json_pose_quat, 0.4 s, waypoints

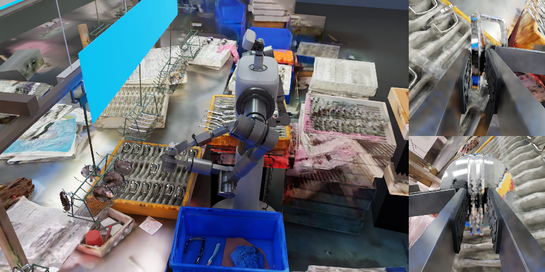R 386 -35 279, 87 37 -33, 4 -72 -69, 17. L 408 4 289, 7 -81 -58, -80 -39 46, 13. Camera 36 1616 1520, 11 -82 -56, -99 -14 0
{"right": {"position": [0.386, -0.035, 0.279], "rotation": [0.331, -0.799, 0.168, -0.473], "gripper": 0.017}, "left": {"position": [0.408, 0.004, 0.289], "rotation": [0.397, 0.801, -0.383, 0.234], "gripper": 0.013}}

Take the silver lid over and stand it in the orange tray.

{"right": {"position": [0.374, -0.043, 0.286], "rotation": [0.329, -0.801, 0.168, -0.471], "gripper": 0.028}, "left": {"position": [0.408, 0.004, 0.288], "gripper": 0.000}}
